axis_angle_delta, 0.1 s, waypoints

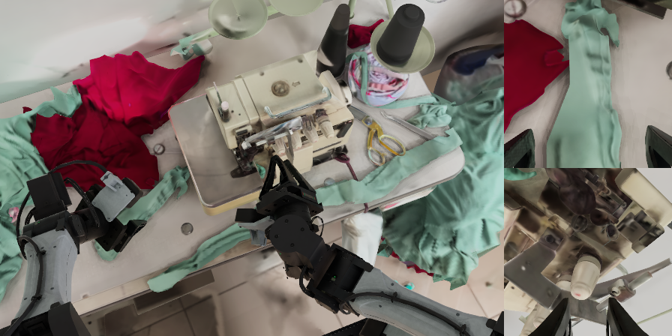R 323 -145 215, 96 -19 -22, 29 62 73, 25. L 391 145 56, 25 -56 -79, -91 -42 1, 74. Camera 62 7 1059, 31 -12 -94, -35 -94 0

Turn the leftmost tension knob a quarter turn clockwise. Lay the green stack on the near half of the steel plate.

right position: 0.4 0.0 0.0; rotation: 0.56 -0.78 0.29 0.1; gripper: 2.5
left position: 0.5 -0.2 -0.4; rotation: 0.74 -0.52 0.41 0.2; gripper: 7.3
